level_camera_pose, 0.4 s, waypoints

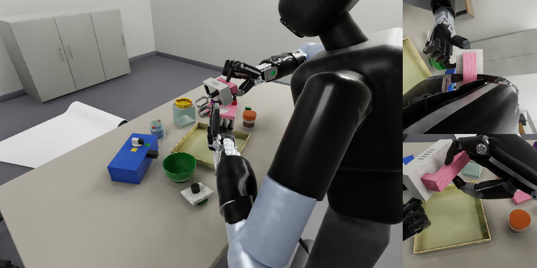R 81 281 673, -56 17 -81, -29 -96 -1, 21, tips 1 28 142, -8 68 131, -10 40 76, -28 43 76, -45 48 72. L 38 313 608, -6 -66 75, -9 75 65, 13, tips -21 28 137, -11 59 124, 0 49 79, 16 48 69, 34 54 70. Camera 496, 0 56 83, 100 0 0
R520570418444517419471404499021t500500500i500500500m500500500r500500500l500500500 L509578402494434575491575565013t500500500i500500500m500500500r500500500l500500500

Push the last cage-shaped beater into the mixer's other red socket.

R520570418444517419471404499000 L511578403495434575491575565000
